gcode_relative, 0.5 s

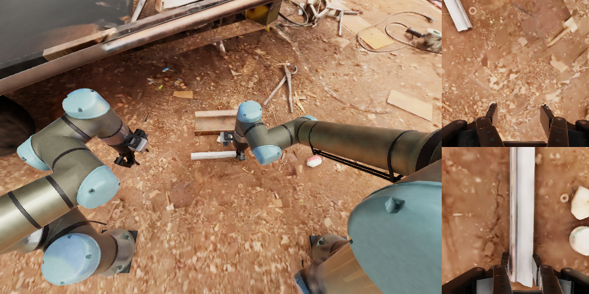R 402 -64 14, -1 4 -100, 100 7 0, 31. L 324 319 143, 0 0 -100, -94 33 0, 56. Camera 70 4 759, 44 1 -90, 2 -100 0

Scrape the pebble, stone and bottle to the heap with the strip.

T1 G91 G1 X10.1 Y-35.5 Z48.4 A6.1 B0.5 C9.5 S0.1
T2 G91 G1 X0.0 Y0.0 Z0.0 A0.0 B0.0 C0.0 S56.2
